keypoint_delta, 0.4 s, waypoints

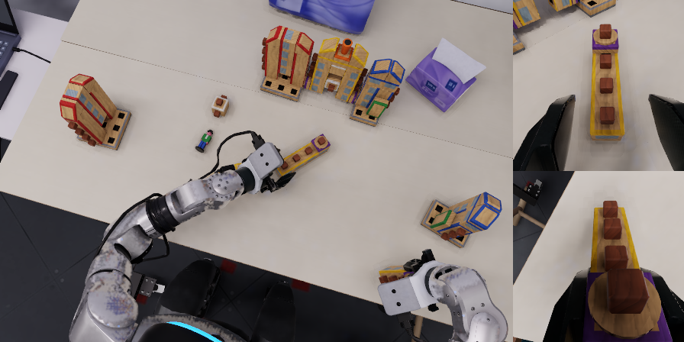R 286 748 23, -1 99 12, -34 -11 93, 31. L 57 785 253, 74 49 46, 53 1 -85, 55. Camera 857, 0 96 29, 100 0 0

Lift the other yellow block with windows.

R509502500522494531539504470 L500500500502500496498500504
